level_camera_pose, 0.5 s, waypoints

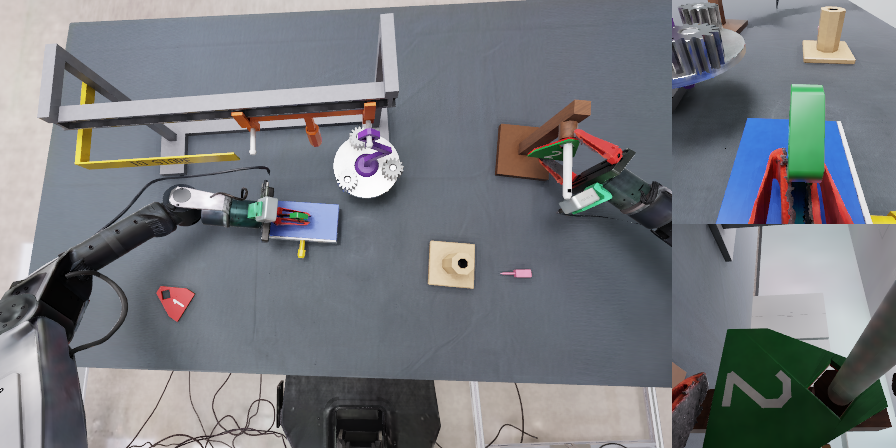R 376 573 221, -76 3 65, 0 -100 5, 97. L -114 646 108, 95 29 -7, -8 1 -100, 10. Camera 717, -7 99 15, 100 7 0
R594643305424503565500400505097 L471662277595529493492501400010

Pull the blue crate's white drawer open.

R594643305424503565501400505098 L474657278596526491491501400000
